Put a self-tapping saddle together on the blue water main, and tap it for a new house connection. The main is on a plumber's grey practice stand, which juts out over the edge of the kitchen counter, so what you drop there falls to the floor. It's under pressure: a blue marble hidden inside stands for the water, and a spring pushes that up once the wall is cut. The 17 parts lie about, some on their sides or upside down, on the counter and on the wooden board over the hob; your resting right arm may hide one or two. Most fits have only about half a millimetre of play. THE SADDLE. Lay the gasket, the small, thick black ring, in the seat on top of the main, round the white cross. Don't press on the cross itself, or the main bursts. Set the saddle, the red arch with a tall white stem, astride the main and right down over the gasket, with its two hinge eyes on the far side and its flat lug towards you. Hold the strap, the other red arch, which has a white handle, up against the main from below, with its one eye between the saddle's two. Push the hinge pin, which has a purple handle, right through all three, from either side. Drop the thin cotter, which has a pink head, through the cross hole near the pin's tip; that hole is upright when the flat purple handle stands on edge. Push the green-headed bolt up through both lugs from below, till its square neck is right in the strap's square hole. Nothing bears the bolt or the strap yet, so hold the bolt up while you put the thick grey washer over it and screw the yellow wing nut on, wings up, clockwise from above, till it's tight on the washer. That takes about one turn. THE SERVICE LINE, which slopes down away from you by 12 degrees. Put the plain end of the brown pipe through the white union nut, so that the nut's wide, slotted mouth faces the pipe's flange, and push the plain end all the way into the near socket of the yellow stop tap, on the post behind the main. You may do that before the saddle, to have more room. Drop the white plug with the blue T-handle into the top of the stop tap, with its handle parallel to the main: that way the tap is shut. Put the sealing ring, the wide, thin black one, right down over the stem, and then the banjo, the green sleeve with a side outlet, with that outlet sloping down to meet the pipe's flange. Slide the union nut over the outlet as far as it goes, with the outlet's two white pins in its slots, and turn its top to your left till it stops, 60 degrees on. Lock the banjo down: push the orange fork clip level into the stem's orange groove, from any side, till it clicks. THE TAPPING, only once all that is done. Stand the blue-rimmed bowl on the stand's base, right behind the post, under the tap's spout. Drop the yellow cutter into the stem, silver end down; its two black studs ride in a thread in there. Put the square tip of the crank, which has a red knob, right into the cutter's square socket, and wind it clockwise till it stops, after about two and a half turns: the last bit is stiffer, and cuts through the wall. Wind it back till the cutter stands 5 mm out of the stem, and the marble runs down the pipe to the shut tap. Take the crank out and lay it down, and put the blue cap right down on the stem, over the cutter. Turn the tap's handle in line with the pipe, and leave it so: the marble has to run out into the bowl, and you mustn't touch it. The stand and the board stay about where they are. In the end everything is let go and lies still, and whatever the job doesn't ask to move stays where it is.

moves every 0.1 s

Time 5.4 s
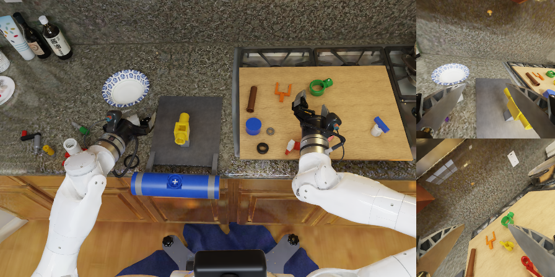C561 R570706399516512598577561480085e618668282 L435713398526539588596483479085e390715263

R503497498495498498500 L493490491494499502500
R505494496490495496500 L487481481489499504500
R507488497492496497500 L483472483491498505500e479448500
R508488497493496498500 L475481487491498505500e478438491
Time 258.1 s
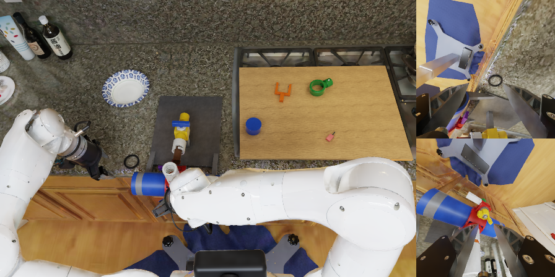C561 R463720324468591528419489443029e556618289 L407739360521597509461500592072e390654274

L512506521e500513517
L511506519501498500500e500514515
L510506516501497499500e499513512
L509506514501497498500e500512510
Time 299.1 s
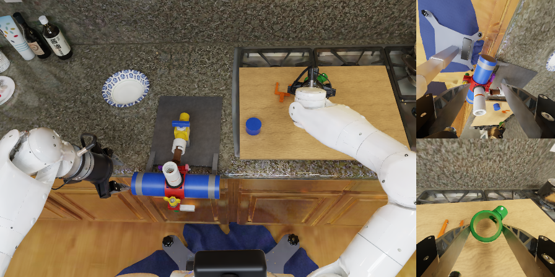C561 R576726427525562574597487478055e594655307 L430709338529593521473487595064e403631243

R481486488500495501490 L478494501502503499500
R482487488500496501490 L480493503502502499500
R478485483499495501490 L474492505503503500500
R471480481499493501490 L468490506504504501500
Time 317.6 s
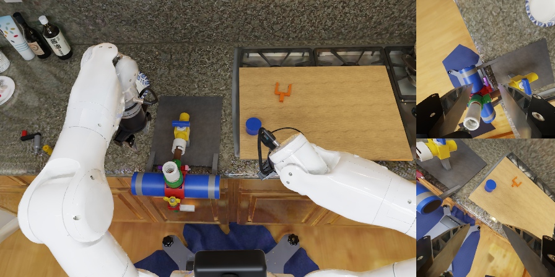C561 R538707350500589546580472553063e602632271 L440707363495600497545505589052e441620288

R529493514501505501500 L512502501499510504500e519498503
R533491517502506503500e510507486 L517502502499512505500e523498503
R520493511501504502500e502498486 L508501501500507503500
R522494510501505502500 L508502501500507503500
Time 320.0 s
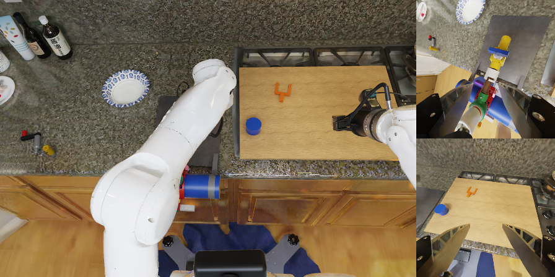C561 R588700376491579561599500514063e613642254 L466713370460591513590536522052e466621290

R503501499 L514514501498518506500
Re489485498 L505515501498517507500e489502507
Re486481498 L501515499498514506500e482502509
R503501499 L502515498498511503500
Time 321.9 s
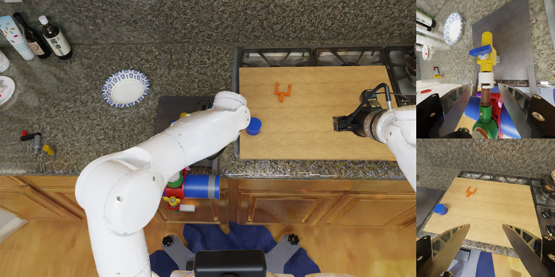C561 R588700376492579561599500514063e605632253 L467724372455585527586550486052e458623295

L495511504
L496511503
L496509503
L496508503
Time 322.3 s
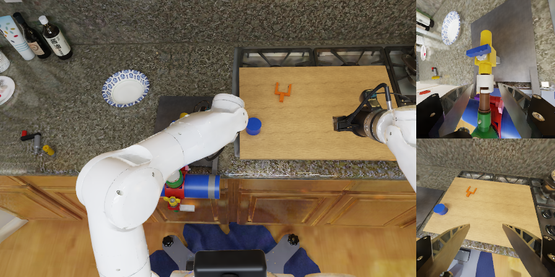C561 R588700376491579561599500514063e605632253 L466727373455585527586550486052e457625298

L495508503e492505507
L496506502e492504506
L498506501
L498506502
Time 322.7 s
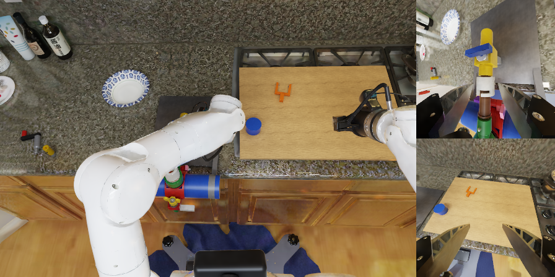C561 R588700376491579561599500514063e605632253 L464730374455585527586550486052e455626300

L496507502
L497505501
L498502500
hold
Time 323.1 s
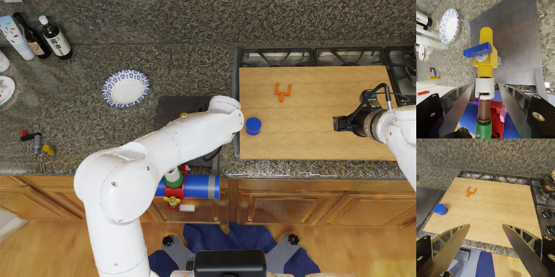C561 R588700376491579561599500514063e605632253 L464731374455585527586550486052e455627300

hold
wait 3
L499501500500500500460
L499501500500500500460
L500501500500500500460
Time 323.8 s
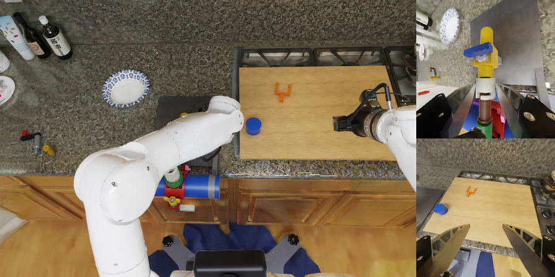C561 R588700376491579561599500514063e605632253 L463731374455585527586550486041e455627300

L500500500500500500460
L500500500500500500460
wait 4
L500500496499501502490
L499499492498501505490
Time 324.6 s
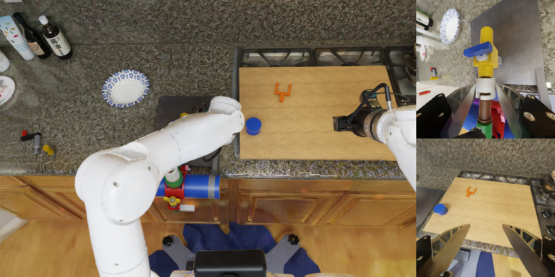C561 R588700376491579561599500514063e605632253 L463731373453584527584552486041e456627300

L499498489497500507490
L500497489497500507490
L500498494498500503490
L500499495499501503490
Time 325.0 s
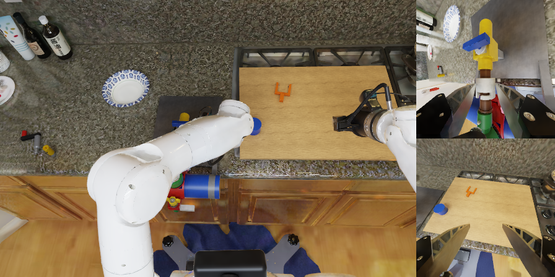C561 R588700376491579561599500514063e605632253 L463730370447581524580557483041e461627300

L499498494499500504490
L500498494499500504490
L500498494498500504490
L499498493498501505490
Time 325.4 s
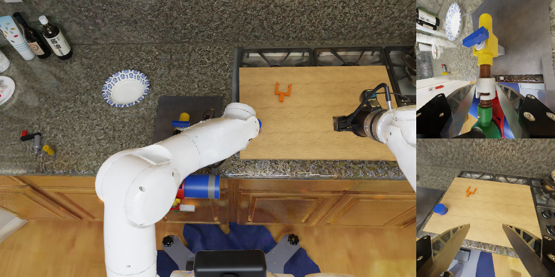C561 R588700376491579561599500514063e605632253 L463730367442579523577562482041e464627299

L499498494499501504490
L500499496
L500499499
hold
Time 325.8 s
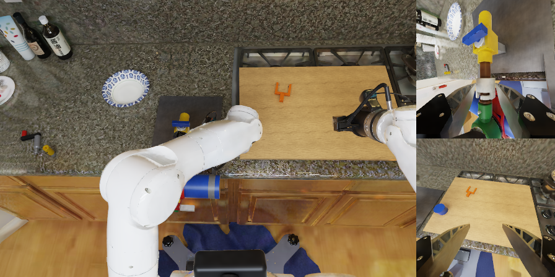C561 R588701376491579561599500514063e605632253 L463729366440577522575563481041e466627299

hold
L500499497
L499498495500501501490
L500498493
L500498493
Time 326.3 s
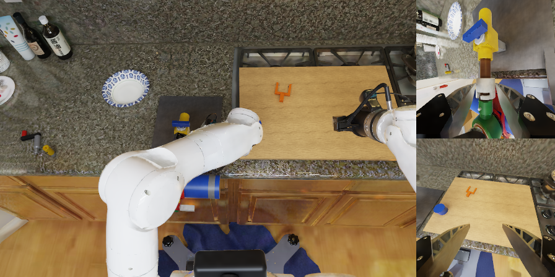C561 R588701376491579561599500514063e605632253 L463729364440577523574564481041e466626298

L500498493
L500498493
L500499491
L500498492
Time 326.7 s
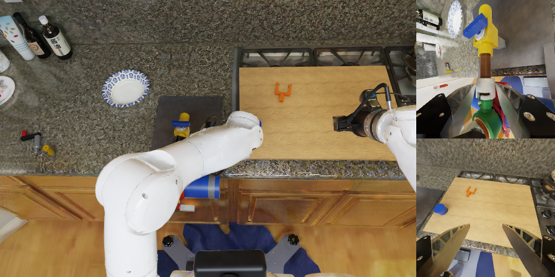C561 R588701376491579561599500514063e605632253 L462728362440577523574564481041e465625296

L500498492
L500498493
L500499496
hold
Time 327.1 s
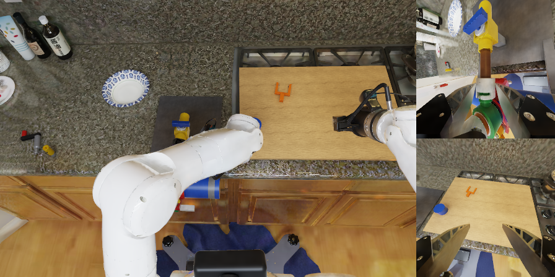C561 R588701376491579561599500514063e605632253 L462728360440577523574564481041e465624294

hold
hold
L501499497
L501499495
L500500495
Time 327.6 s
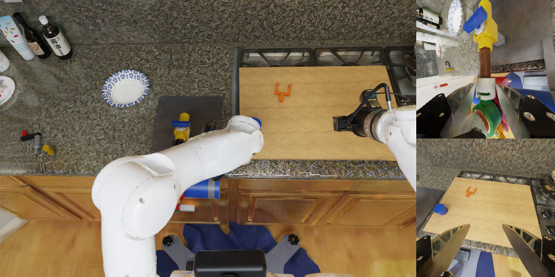C561 R588701376491579561599500514063e605632253 L462728358440577523574564481041e465623294

L500500495
L500500496
L501500498
hold
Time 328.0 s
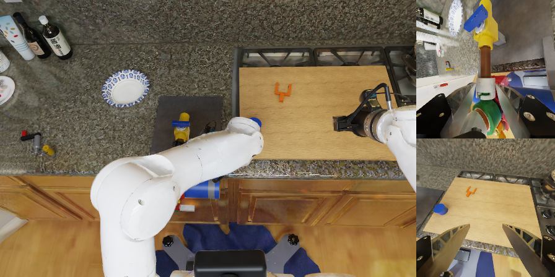C561 R588701376491579561599500514063e605632253 L462727358440576523574564481041e463623293

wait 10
L500501499499498493507
L500501498499496485500
L500501498499496482500
L500501498498496482500
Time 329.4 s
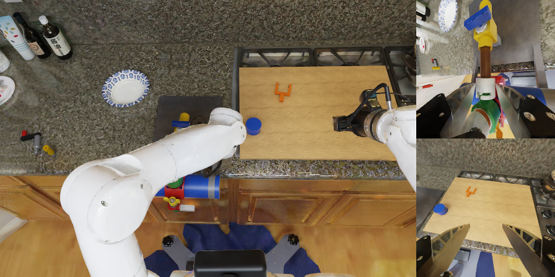C561 R588701376491579561599500514063e605632253 L463727358455587520586548484041e451621292

L500502498498496482500
L500502498498496483500e451507499
L500502498498496483500e450511499
L500502498498496482500
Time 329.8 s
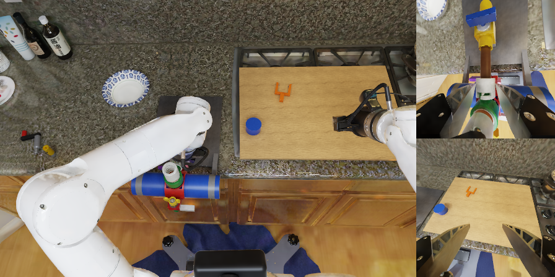C561 R588701376491579561599500514063e605632253 L463727358478596517596524489041e432624290

L500502498498496482500
L500502498498496482500
L500501498498496483500
L500501498498496483500
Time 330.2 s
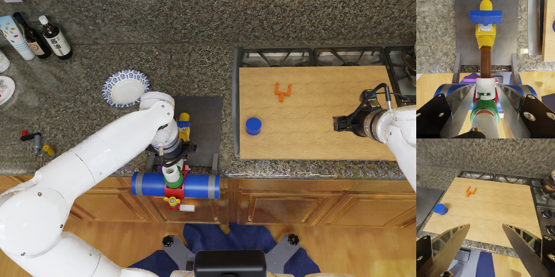C561 R588701376491579561599500514063e605632253 L463727358502599514600499494041e415630286

L501502498498497482500e457531493
L501502498498497482500e457536493
L501502498498496482500
L501501498498496482500
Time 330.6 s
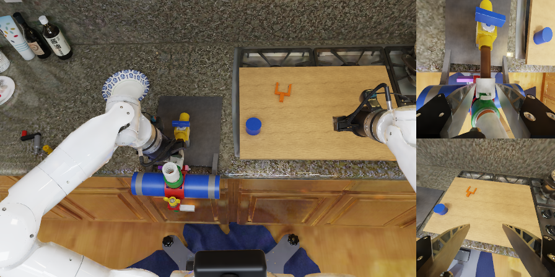C561 R588701376491579561599500514063e605632253 L463727358527595514596473500041e400643282

L501501498498497482500
L501501498498497482500
L501502498498498490500e484525495
L501502499499499497500e493513500
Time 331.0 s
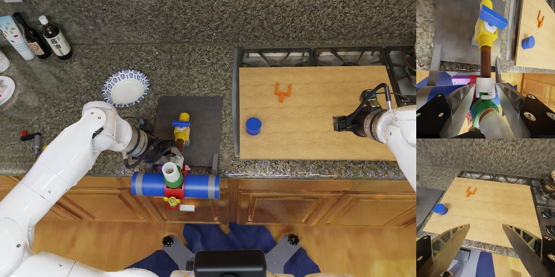C561 R588701376491579561599500514063e605632253 L463727357543589513590456504042e392653278

L502501499
L501501499
hold
hold
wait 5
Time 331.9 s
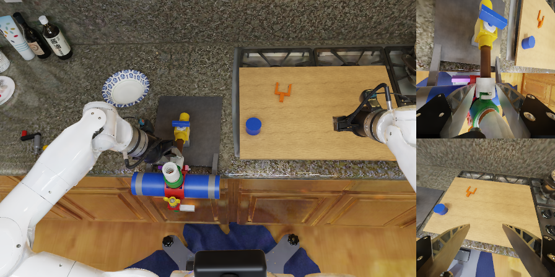C561 R588701376491579561599500514063e605632253 L463727357543589514590456504041e392653278

L501501499500500500514
L501501499500500500510
L498500501500500500505
L497500503
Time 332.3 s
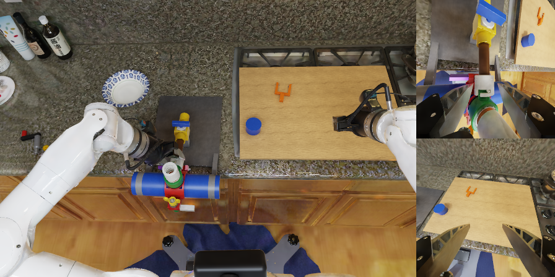C561 R588701376491579561599500514063e605632253 L464728356544589512590456503052e392654278

L497500504
L497499504
L496499504
L497499504
L497499504
L497499504
L495496503
L494493503
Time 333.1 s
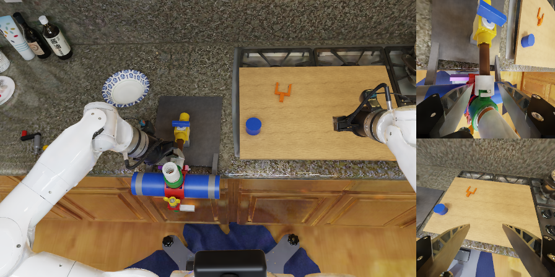C561 R588701376491579561599500514063e605632253 L464727356544589513589455503052e391653278

L491485501
L487480500
L485476500e496503493
L484476500e496504494
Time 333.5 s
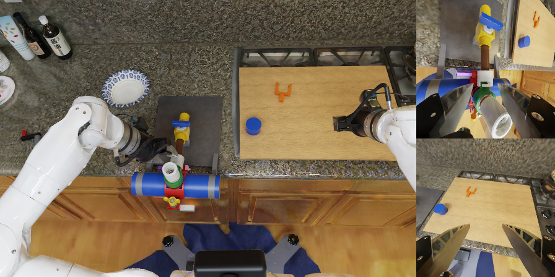C561 R588701376491579561599500514063e605632253 L460719355544589512590456504052e391653276

L491484502
L495494504
L497499502
L498499502
L498499502
L498499502
L498499502
L498500502
L498500501
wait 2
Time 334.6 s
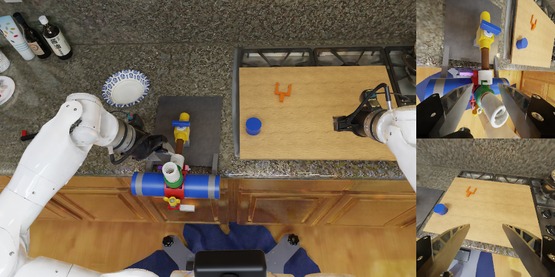C561 R588701376491579561599500514063e604632254 L458716355544589513590456504052e390653275

R493508510502502500466
R485516520505505500466
R479523522504505500479
R486515511
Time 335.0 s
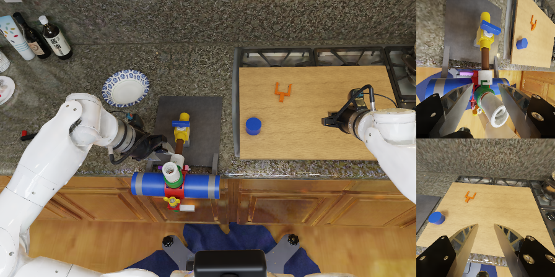C561 R583706383495575566600500508030e603630260 L458716355544589513590456504052e390653275

R487514513502502499500
R484515521505505499500
R478523521505505499500
R486515512503502499500
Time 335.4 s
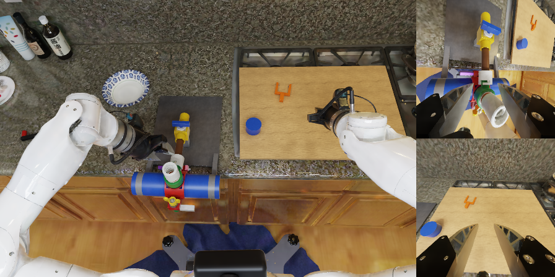C561 R577712391500571571600499502030e600630269 L458716355543589513590456504052e390653275

R486515512502502500500
R484515521505505500500
R479522522504505499500
R486515512502502499500
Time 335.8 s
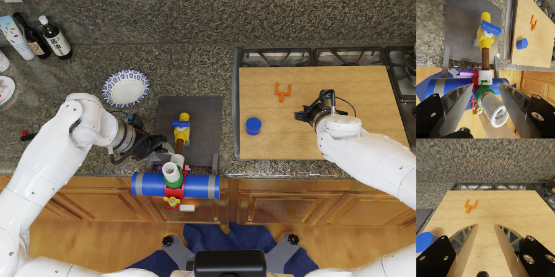C561 R571718398504566575600498496030e596630280 L458716355543589513590456504052e390653275

R486513513503502499500
R484515521505505500500
R478522523504505500500
R487514514503503499500
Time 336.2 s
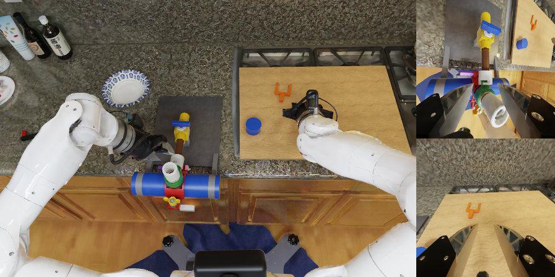C561 R565724406509561578599499489030e590633292 L458716355543589513590456504052e390653275

R486513514503503499500
R484516520505505499500
R479520521504504499500
R486514514502502500500
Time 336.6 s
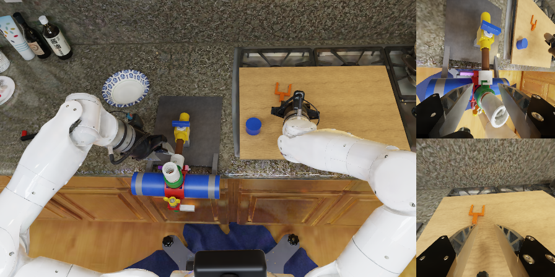C561 R559730413514557581599499484030e583637302 L458716355543589513590456504052e390653275

R489510512503502500500
R491509513504503500500
R489511511502502500500
R492508509502502500500
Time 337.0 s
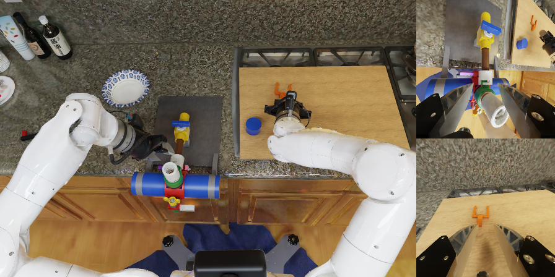C561 R556733417517553583598500480030e578641308 L458716355543589513590456504052e390653275

R494505508
R495505506501501499500
R496504506501502500500
R495505505e499510507
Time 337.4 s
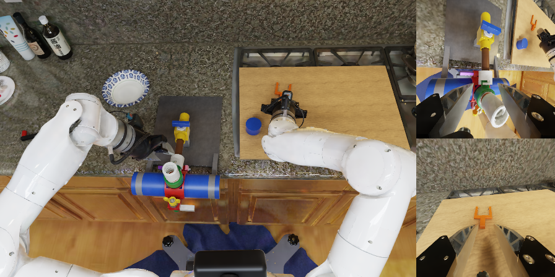C561 R554735420519552583598500478030e575643311 L458716355543589513590456504052e390653275

R495504505501501500500e500510506
R496504505502501500500
R498502503
hold
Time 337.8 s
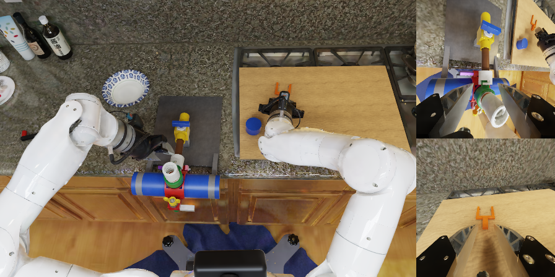C561 R552737421519551584597500478030e575646313 L458716355543589513590456504052e390653275

hold
hold
R501506507
R502512512
R502513510
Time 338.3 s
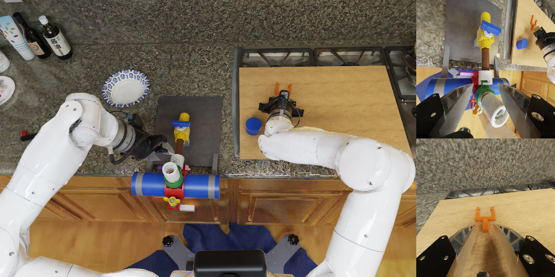C561 R553739424520550584597500477030e574648315 L458716355543589513590456504052e390653275

R501510508
R501509508
R501508507
R501507506
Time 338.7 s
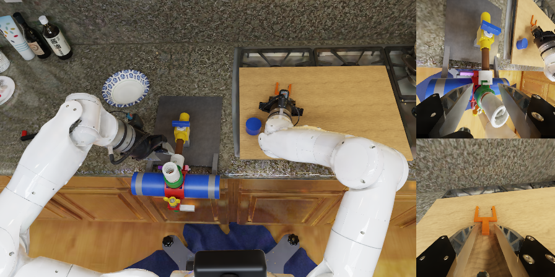C561 R554742427520550584597500477030e573652317 L458716355543589513590456504052e390653275

R500504504
R500504504
R500503505
R501504506
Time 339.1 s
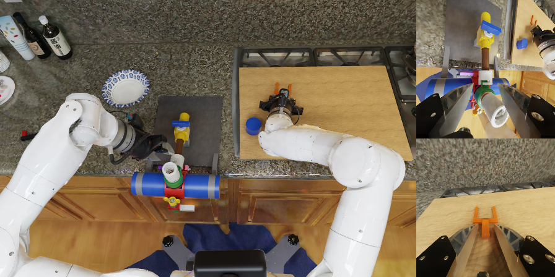C561 R554743429520550584597500477030e573653318 L458716355543589513590456504052e390653275

R500503505
R500502503
R499501501
hold
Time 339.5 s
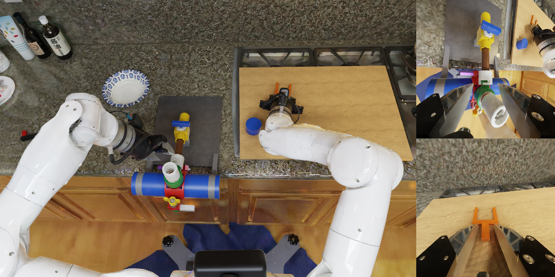C561 R554744430520550584597500477030e572654318 L458716355543589513590456504052e390653275

hold
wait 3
R499501500500500500470
R500501500500500500470
R500500500500500500483
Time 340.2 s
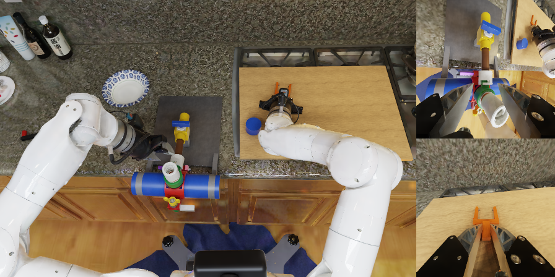C561 R554744430520550584597500477013e572654318 L458716355543589513590456504052e390653275

R500500500500500500487
R500500500500500500487
R500500500500500500487
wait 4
R500490500 L491493510502495499472
R500481499 L482486521504490498472
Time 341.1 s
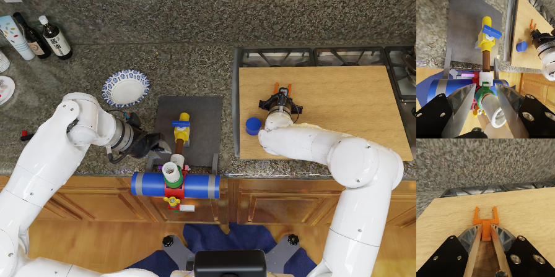C561 R554742430519551584598500478013e572653318 L456715358544588517589455507033e390654274

R501474500 L477483526505489497484
R502484500 L487490515503494498500
R497489494500497500490 L487490515503493498500e495510498
R493490488500494500490 L482487521505490497500e495512498
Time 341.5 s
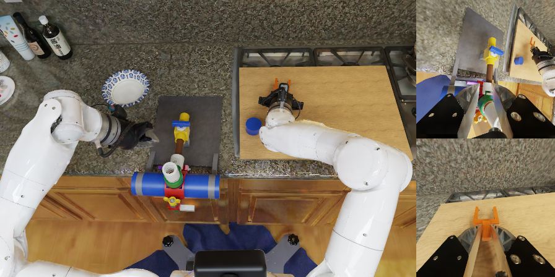C561 R552736428516550585598500481013e574648315 L448710366543586527586452516024e388657273

R492486486500493500490 L478483526506489496500
R489490482500491500490 L479485526505489496500
R485493478500488500490 L478488527506489497500
R486496476500488500490 L478490526506489497500
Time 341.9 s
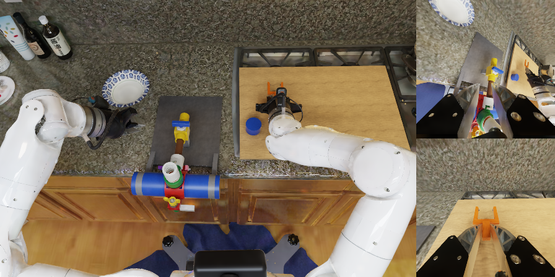C561 R546732421503550586600500496013e579643309 L439705377541581541581446525024e387659271

R487495477500488500490 L479495525505489496500
R485495476500488500490 L477499527505489496500
R486495477500489500490 L478501525505489497500
R486496477500488501490 L479504524505489497500
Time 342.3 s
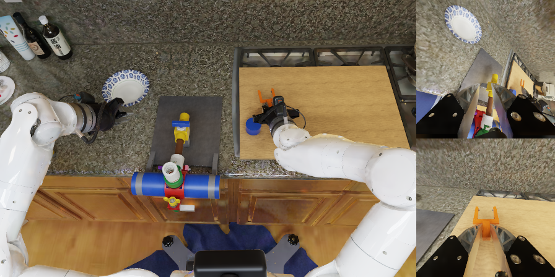C561 R538730412487550586599500515013e584639303 L429704387537576553573441533024e386661270

R486495477500488501490 L479508525505490497500
R486496476499489500490 L478511525504490497500
R484495476500488500490 L477516523504489497500
R484495477500488500490 L471521522504487498500
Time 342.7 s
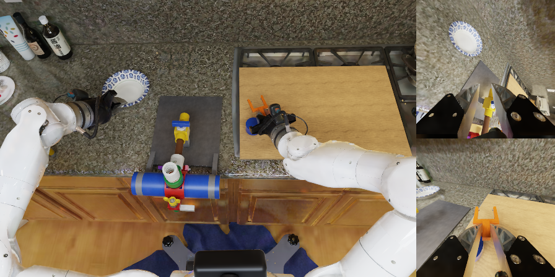C561 R531728402472550582595500532013e589636298 L422707399533569565565434538024e388654270

R486496477500488500490 L468528519503487498500
R485494477500488500490 L475529517503489498500
R486495477500488500490 L479527518504489498500
R485495478500488501490 L481528518503489497500
